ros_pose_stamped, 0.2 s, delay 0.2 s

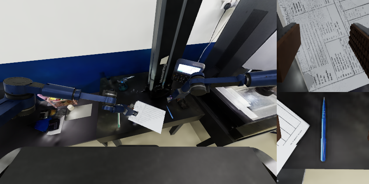R 479 -286 150, 25 5 -97, 21 -98 0, 75. L 432 27 74, 42 -41 -81, -70 -71 0, 46. Base. Camera 22 -2 777, 66 0 -75, 0 -100 0
right_pose: {position: {x: 0.4794, y: -0.2856, z: 0.1504}, orientation: {x: -0.986, y: -0.103, z: -0.128, w: 0.013}}
right_gripper: {position: 0.0750}
left_pose: {position: {x: 0.4316, y: 0.0272, z: 0.0736}, orientation: {x: 0.880, y: -0.361, z: 0.287, w: 0.116}}
left_gripper: {position: 0.0458}
base: {forward: 0.0000, left: 0.0000, turn_left: 0.000}

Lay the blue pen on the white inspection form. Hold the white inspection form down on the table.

right_pose: {position: {x: 0.4786, y: -0.2856, z: 0.1423}, orientation: {x: -0.987, y: -0.103, z: -0.127, w: 0.013}}
left_pose: {position: {x: 0.4323, y: 0.0256, z: 0.0650}, orientation: {x: 0.880, y: -0.361, z: 0.287, w: 0.116}}
left_gripper: {position: 0.0449}
base: {forward: -0.0001, left: 0.0001, turn_left: 0.000}
